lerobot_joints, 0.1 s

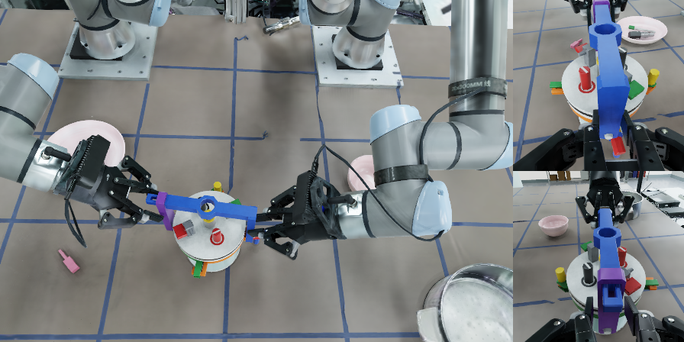R joints 79 -69 110 -124 -34 -99, 591 -129 171, 10 83 -55, 99 -12 0, 38. L joints -88 -122 -91 -73 38 -250, 617 51 151, -13 -79 -60, -98 17 -1, 27. Camera 876 14 801, -50 5 -86, 1 100 5
{"right_j1.pos": 78.5, "right_j2.pos": -69.5, "right_j3.pos": 109.7, "right_j4.pos": -124.2, "right_j5.pos": -33.6, "right_j6.pos": -99.3, "right_grip.pos": 43, "left_j1.pos": -88.2, "left_j2.pos": -121.9, "left_j3.pos": -90.8, "left_j4.pos": -72.9, "left_j5.pos": 38.4, "left_j6.pos": -249.7, "left_grip.pos": 30}

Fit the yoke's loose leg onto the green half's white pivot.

{"right_j1.pos": 77.0, "right_j2.pos": -70.9, "right_j3.pos": 109.2, "right_j4.pos": -120.2, "right_j5.pos": -33.7, "right_j6.pos": -101.9, "right_grip.pos": 43, "left_j1.pos": -88.2, "left_j2.pos": -121.9, "left_j3.pos": -90.8, "left_j4.pos": -72.9, "left_j5.pos": 38.4, "left_j6.pos": -249.7, "left_grip.pos": 0}
